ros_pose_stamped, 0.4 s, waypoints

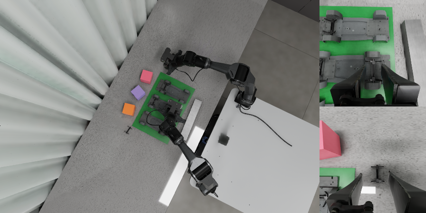R 512 -242 45, 50 1 -86, 1 -100 -1, 48. L 358 -1 50, 1 -50 -87, -100 0 -1, 29. Camera 364 188 1327, 6 -14 -99, -89 -45 1
right_pose: {position: {x: 0.5120, y: -0.2418, z: 0.0449}, orientation: {x: -0.966, y: -0.005, z: -0.260, w: 0.006}}
right_gripper: {position: 0.0478}
left_pose: {position: {x: 0.3581, y: -0.0008, z: 0.0504}, orientation: {x: 0.682, y: -0.684, z: 0.185, w: 0.180}}
left_gripper: {position: 0.0287}

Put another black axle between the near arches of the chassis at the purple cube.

right_pose: {position: {x: 0.5197, y: -0.2464, z: 0.0176}, orientation: {x: -0.965, y: -0.008, z: -0.261, w: 0.005}}
right_gripper: {position: 0.0479}
left_pose: {position: {x: 0.3589, y: -0.0004, z: 0.0318}, orientation: {x: 0.683, y: -0.683, z: 0.184, w: 0.184}}
left_gripper: {position: 0.0176}
